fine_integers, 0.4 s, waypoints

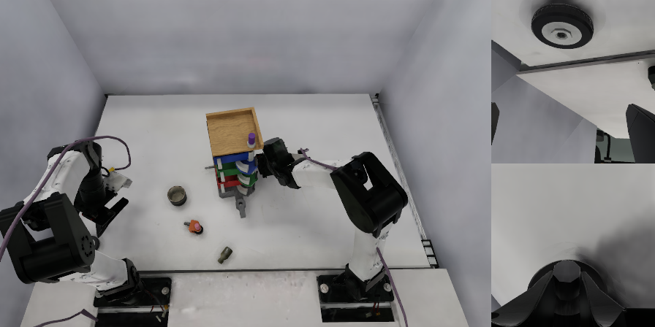R 414 -55 34, 70 13 -70, -69 -14 -71, 16. L 164 432 100, -22 23 -95, -46 -88 -11, 86. Camera -109 9 852, 53 -2 -85, -2 -100 1
41365,-5507,3442,-18970,15622,-6577,1632,16423,43242,10016,-28592,6714,4094,8580

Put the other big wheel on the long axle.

41622,-5468,3822,-18729,15620,-6805,0,15952,44614,7505,-29340,7493,4014,8586
